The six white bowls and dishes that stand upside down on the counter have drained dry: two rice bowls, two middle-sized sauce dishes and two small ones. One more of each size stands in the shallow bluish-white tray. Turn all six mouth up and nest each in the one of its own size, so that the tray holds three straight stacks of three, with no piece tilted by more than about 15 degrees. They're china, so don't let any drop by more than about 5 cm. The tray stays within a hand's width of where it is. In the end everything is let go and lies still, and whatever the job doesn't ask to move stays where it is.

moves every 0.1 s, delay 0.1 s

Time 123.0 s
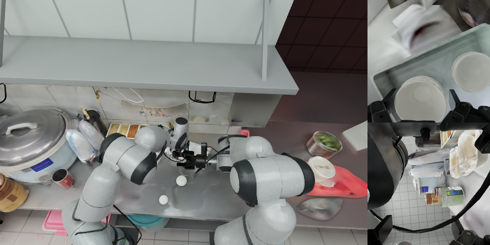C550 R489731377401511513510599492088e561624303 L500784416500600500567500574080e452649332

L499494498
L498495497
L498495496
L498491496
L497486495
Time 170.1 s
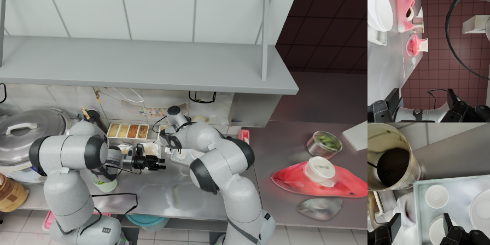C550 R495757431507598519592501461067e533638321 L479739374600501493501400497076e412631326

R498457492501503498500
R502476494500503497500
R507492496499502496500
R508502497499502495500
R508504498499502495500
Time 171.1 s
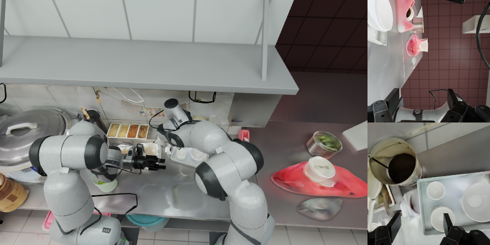C550 R493743428509598520591500459067e536633315 L479739374600501493501400497076e412631326

hold
hold
R500499502
R499499502
R499499501
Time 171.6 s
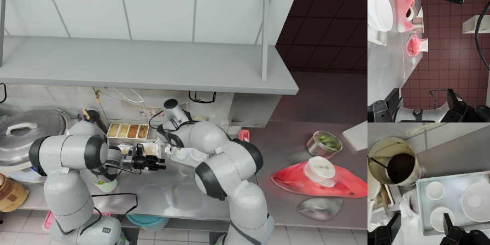C550 R494744428509598520591500458067e536634315 L479739374600501493501400497076e412631326

hold
hold
hold
hold
hold
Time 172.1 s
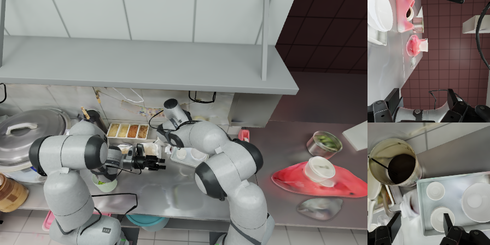C550 R493744428509598520591500458067e536634315 L479739374600501493501400497076e412631326

hold
hold
hold
hold
hold
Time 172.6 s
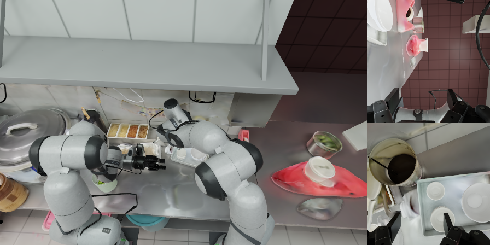C550 R493744428509598520591500458067e536634315 L479739374600501493501400497076e412631326

done
